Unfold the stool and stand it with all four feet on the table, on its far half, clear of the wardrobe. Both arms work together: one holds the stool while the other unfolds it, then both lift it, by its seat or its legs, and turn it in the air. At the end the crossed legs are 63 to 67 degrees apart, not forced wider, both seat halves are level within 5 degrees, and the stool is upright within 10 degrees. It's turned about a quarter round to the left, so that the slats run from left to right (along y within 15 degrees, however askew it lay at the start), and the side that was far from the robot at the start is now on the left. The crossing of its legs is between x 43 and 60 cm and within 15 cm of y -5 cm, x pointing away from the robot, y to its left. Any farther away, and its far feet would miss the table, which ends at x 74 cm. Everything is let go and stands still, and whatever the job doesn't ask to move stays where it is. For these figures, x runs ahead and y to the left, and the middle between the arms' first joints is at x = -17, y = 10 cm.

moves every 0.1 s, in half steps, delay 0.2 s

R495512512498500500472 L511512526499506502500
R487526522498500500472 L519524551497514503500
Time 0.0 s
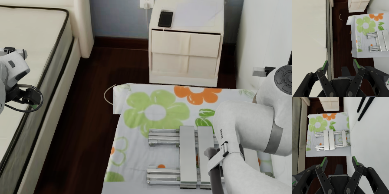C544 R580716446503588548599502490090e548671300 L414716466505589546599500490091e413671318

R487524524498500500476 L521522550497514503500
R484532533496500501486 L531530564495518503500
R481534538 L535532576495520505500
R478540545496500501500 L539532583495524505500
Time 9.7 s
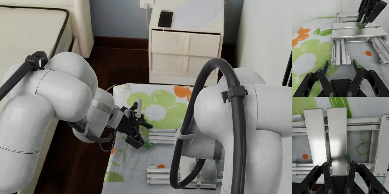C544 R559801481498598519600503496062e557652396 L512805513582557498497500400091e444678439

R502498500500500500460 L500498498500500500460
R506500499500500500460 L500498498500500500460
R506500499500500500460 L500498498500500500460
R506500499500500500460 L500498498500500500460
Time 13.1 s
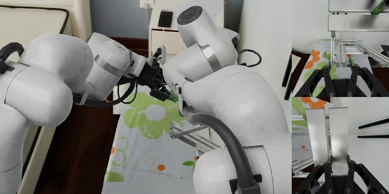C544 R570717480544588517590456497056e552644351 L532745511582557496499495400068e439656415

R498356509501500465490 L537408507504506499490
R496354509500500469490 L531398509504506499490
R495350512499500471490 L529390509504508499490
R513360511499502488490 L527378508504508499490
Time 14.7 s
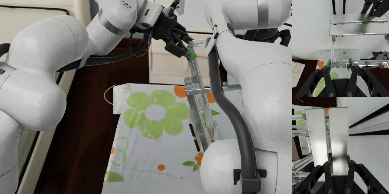C544 R585687477515598515599486491056e556644352 L543701511582557492492497400068e436653410

R498526492508506516490 L492496500502506500490
R498518492509506512490 L492498502504506499490
R499506494508506506490 L494494501
R499502496507506504490 L495496503
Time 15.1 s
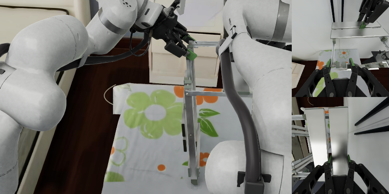C544 R585695476501599517600501490056e557645349 L543701510581558490490497401067e436653410

R501500498507504502490 L495496505
R502500500506504500490 L495500505
R502500501506504500490 L496500507505502497490
R502502501504504501490 L496504507505502497490
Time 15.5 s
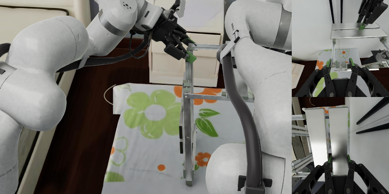C544 R585699475498598518599504489056e557645348 L543703510581558490489497401067e437653410

R501508504 L494508508505502497490
R501508504 L494508510505502497490
R500506506 L492508510506502499490
R500506506 L492508510
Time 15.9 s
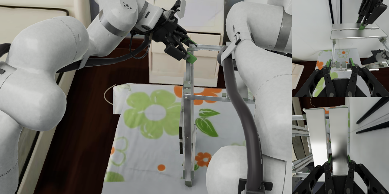C544 R585699474497598519599505489056e557645347 L543703509581558489489497401067e437653410

R500504506 L492508510
R500504506 L492508510
R500504506 L492508510
R500504506 L492508510
R500504506 L492508510
R501504506 L492508510
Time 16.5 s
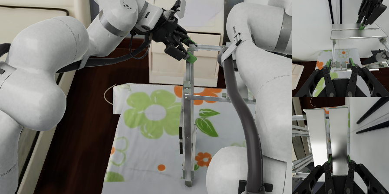C544 R585699474497598519599505489056e557645346 L543703509581557489489498401067e436653410

R501502504 L494508508
L495508505
R504500501 L497508505
R504498499 L497508505
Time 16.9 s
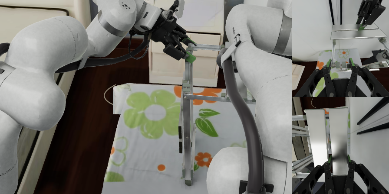C544 R585700475497598520599506489056e558645346 L543703510582557490489498401067e436653410

R504498499 L497508505
R504498499 L497508505
R506498500 L497508505
R506496500 L499508502
R506496500 L499508502
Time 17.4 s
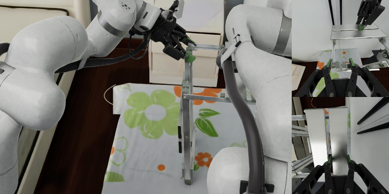C544 R584700475497598520599506488056e558645346 L542703510582557490488499401067e436653411

R506496500 L499508502
R506496500 L499508502
R506496500 L499508502
R506496500 L499504502500500502524
R506496500 L500500500500500502524
R506496500 L500500500500500502524
R504496501 L505492495494498500517
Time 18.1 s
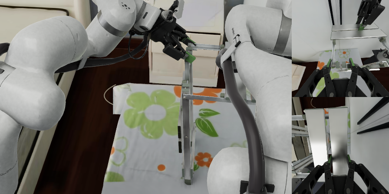C544 R585700475497598520599506488056e558645346 L542704511582557490488501401071e436653411

R499496502 L493472489491498498507
R495496503 L477460489491498498500
R494496501 L464458486477494498500
R492496502 L455460478462492495500
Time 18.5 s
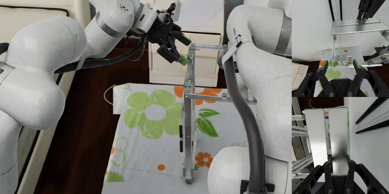C544 R586700475498598520599505486056e558645346 L539706513581558492487505401091e435653411

R492496500 L453470469447490495500
R494498500 L456478464438488493500
R493498498 L464486462434488492500
R495498497 L469494460432486490500
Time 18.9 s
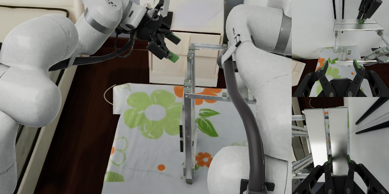C544 R586700475499598520599504487056e558645347 L531706514582557489490495401091e433653411

R495498497 L476504461432486490500
R495500497 L478512462432486490500
R495500497 L483520463432488492500
R495500497 L485524465432488492500
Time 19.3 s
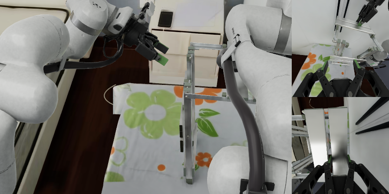C544 R586700476499598520599504487056e558645347 L522710511584550481496470405091e431653413

R495500497 L489530464432488490500
R495500497 L491532465432488490500
R495500497 L496534466432488490500
R495500497 L498534468432488490500
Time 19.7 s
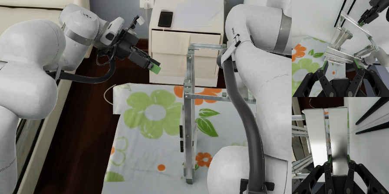C544 R586700476499598520599504487056e558645347 L517720508587542474500447415091e430654416

R495500497 L504534468432488490500
R497500497 L509536471432488490500
R497500497 L514534472432490490500
R497500497 L518534475432490490500
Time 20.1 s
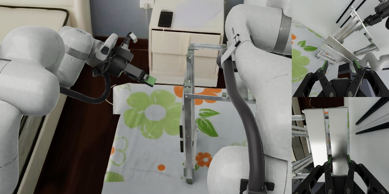C544 R586700476499598520599504487056e558645347 L514732504590532470503427432091e430657421

R495500497 L525530477432490490500
R496498499 L530526480432490490500
R496498499 L539520482432490490500
R496498499 L542514485435490489500
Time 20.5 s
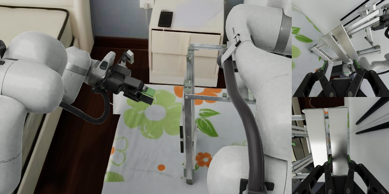C544 R586700475498598520599504488056e558645347 L514745500592522468505411454091e431661426

R496498499 L537496491448494490500
R496498501 L538488495452494489500
L539480499454496491500
L537474499456496490500
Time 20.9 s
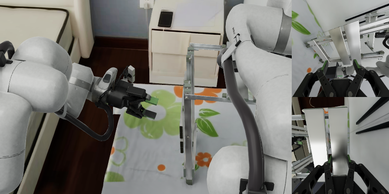C544 R586700475498598519599504488056e558645347 L517754497595513470505403475091e432665431

L537472499463498491500
L535470501469500491500
L535466501473500492500
L536466503475500492500
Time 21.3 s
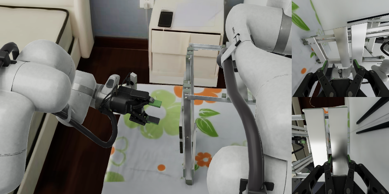C544 R585700475498598519599505488056e558645347 L520757496596508472505401487091e433667433

L536466505477500491500
L536468505478500493500
L534468506478500493500
L529466507480502495500
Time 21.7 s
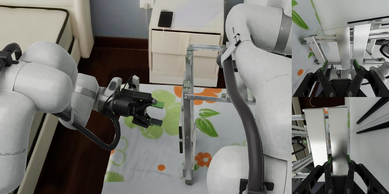C544 R585700475498598519599505488056e558645347 L522758495596506472504400491091e434668434

L527464508482502494500
L523462511484502494500
L523462511484502496500
L523462511484502496500
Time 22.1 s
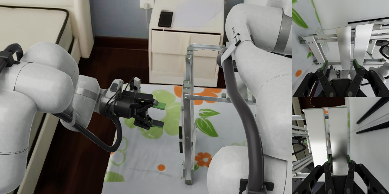C544 R585700475498598519599505488056e558645347 L523758495596505472503400493091e434669435

L520466507484502496500
L516476504487502497500
L509488502489502499500
hold
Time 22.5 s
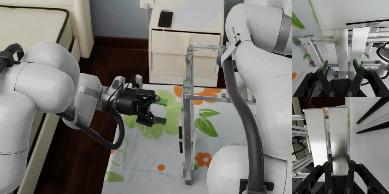C544 R585700475497598519599505488056e558645347 L525754496596502472501400497091e434669435

hold
L498504500
L498504500
hold
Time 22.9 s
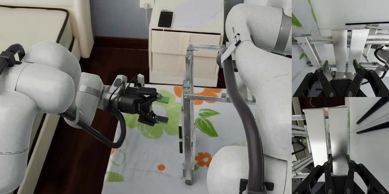C544 R585700475497598519599505488056e558645347 L526753496596500471500400501091e435670435

hold
hold
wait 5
L504504499501500487472
L506510499500500475472
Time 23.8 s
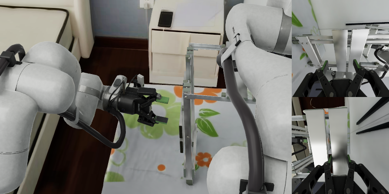C544 R585700475498598520599505488056e558645347 L526754496596500471501400501091e435670435

L512512499500500477475
L517514502500498484485
L528506503501498489494
L537496501502500493500
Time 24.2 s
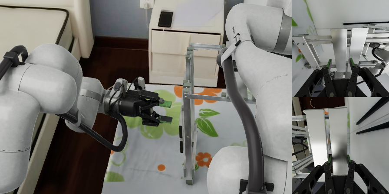C544 R585700475498598520599505488056e558645346 L527754495595493471493400502066e436672437

L543492498
L543494498
L533500500
L530504503
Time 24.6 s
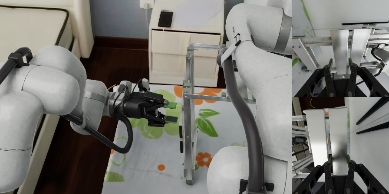C544 R585700475498598520599505488056e558645346 L531754495595489470489401503063e437675439

L526506506
L526506506
L524508504
L524508504
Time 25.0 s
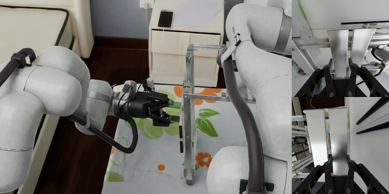C544 R585700475498598520599505488056e558645346 L535753494595488470488401502063e438675439

L524508504
L524508506
L520506505
L518504506
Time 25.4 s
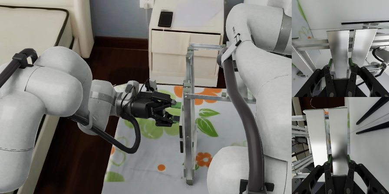C544 R585700475498598520599505487056e558645346 L537753494595488470488401502063e439675439

L514504507
L514502505
L514502505
L514502505
L512502505
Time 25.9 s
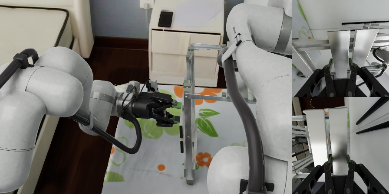C544 R586700475497598520599505487056e558645346 L538753494595488470489401502063e439676439

L505498505
L501496504
L499496502
L499496502
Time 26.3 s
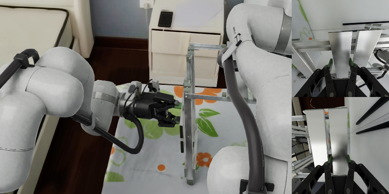C544 R586700475498598520599505487056e558645346 L539754494595490471490401502063e439676439

L499496502
L499496502
L498496500
L500496500
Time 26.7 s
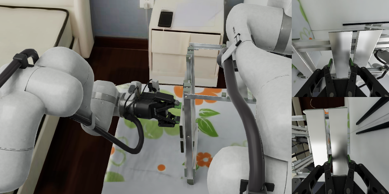C544 R585699475498598520599505487056e558645346 L539754495595490471490401502063e439676439

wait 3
L500496500500500500460
L500496500500500500460
L500498498500500500460
L501502496499500502460
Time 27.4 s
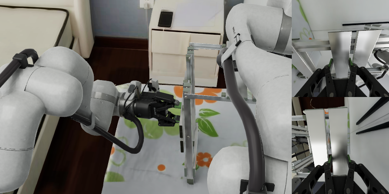C544 R585699475498598520599505487056e558645346 L539753495595489471489401502058e439676439

L501502496499500502460
L501502496500500502460
L501502496
L501502496
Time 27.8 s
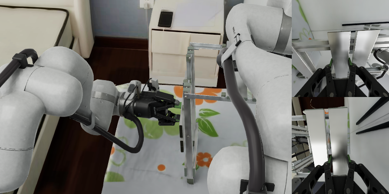C544 R585699475498598520599505487056e558645346 L539753495595489471489401501056e439675439

L501502496
L501502496
L485502498500500510490
L467500500501500520490
R500500498 L441496504503500536490
R500500498500498498490 L417492506506500548490
R498498499 L403484508506500556490
R498496499499498496490 L397478509506498558490
R496494499 L399470509506496558490
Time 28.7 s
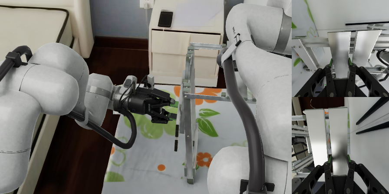C544 R585699475498598520599505487056e558645346 L533753496595502470502400500056e437670435

R496492499499498494490 L403464506506496558490
R496490499498498492490 L406458505506496558490
R498488499498498492490 L412454503506498556490
R498488499498498492490 L419448504506498556490
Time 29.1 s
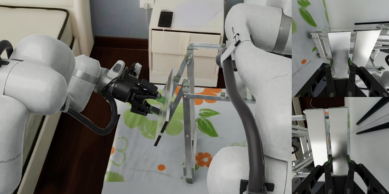C544 R585699476498598520599505487056e558645346 L518750498591530471530405496056e432660424

R498488499498498492490 L422444503505498554490
R498488499498500492490 L426440502505498554490
R497488497498500492490 L431436503505498554490
R497490497498500492490 L437430503503498555490
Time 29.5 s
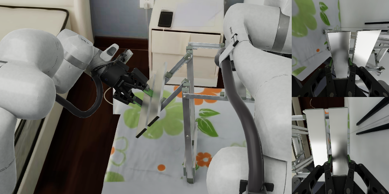C544 R584699476499598520599503488056e558645347 L506743500579555473556417493056e428653413

R497490497498500492490 L443426504503500555490
R499492496499502494490 L451422504503500555490
R497492497497502495490 L456418505503500555490
R497494497 L462414505503500555490
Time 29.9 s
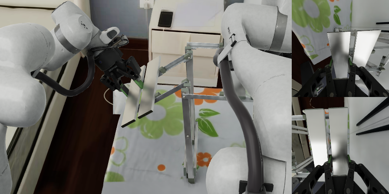C544 R584698476500598521599502489056e557645346 L496733500561576477576436491056e426649405

R495494497 L466412504503500553490
R495496497 L476410504503502553490
R495496497 L483408504501502553490
R495496497 L495406503501502555490
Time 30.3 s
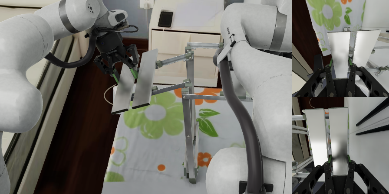C544 R584698476501598520599501489056e557645346 L490720501538590480591460490056e426648401

R496496499 L505406505501502555490
R498498499 L518412508501502551490
L525424510499502544490
L528444512498502533490
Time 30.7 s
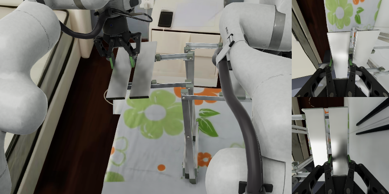C544 R583697475502598519599500490056e557645346 L487706500512598484598486489056e429649403

R497502503 L528456512497502528490
R499502504 L523464511496502524490
R499502504 L519468510497500521490
R497502505 L518474508496500517490
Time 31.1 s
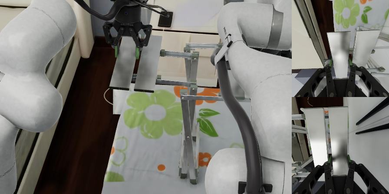C544 R583697475503598519599499489056e557645346 L490698500495599486599504489056e436652409

R499502504 L514480505497500513490
R497502505 L512482505497498513490
R495502505 L509480504497498513490
R491500504 L511480501497498513490
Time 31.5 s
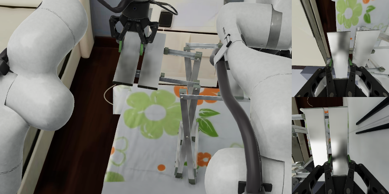C544 R582697475503598518599499488056e557645347 L493694500488598486599511488056e441656414

R491500504 L511480501497498513490
R493500504 L509484502497498511490
R497500503 L505488503498498507490
L503492503
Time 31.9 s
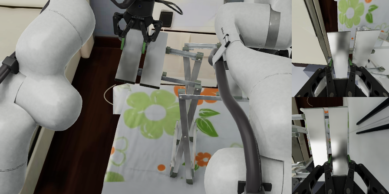C544 R581698476503598518599499488056e557645347 L494692500483598486598516488056e444659417

L500494502
L499494502
L499496502
L499496502
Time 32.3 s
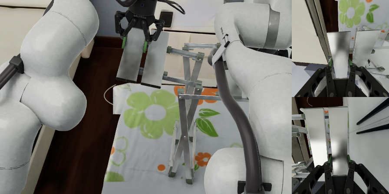C544 R581698476503598518599499488056e557645347 L495692500481597486598517488056e446661419

L498496500
L498498500
L496498501
hold
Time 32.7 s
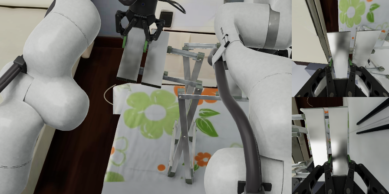C544 R581698476503598518599499488056e557645347 L495691500481597485598518488056e447662420

hold
hold
hold
hold
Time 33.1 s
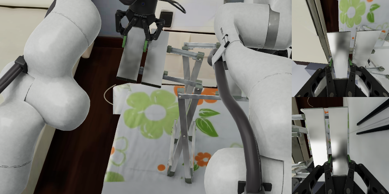C544 R581698476503598519599499488056e557645347 L495691500480597485598518488056e447663421

R484498500 L500498500500500502490
R466496502501500498490 L504496499501500504490
R443498504 L508500498
R427500506 L515506500501500504490
R417506504 L523518500
R406514505 L531530500500502498490
R402524504 L535544499498504492490
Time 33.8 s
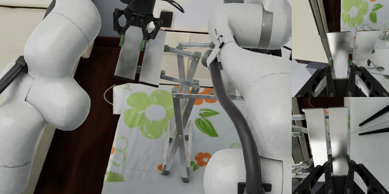C544 R576698477504598520599499489056e556645347 L493690500478596485597521490056e448663421

R398530503 L538558497497504488490
R391540502499502504490 L534574496498504484490
R387548502498502507490 L531584492497504480490
R385554500496502507490 L524592490495504479490
